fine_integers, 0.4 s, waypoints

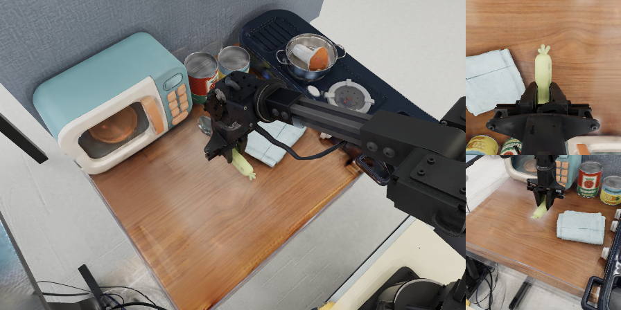R 359 39 58, -1 0 -100, -1 100 0, 20. Camera 154 198 545, 36 -29 -89, -61 -79 1
35887,3851,5814,166,-31293,62,2022

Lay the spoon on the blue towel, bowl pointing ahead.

35308,-2642,5314,-116,-31360,57,1292
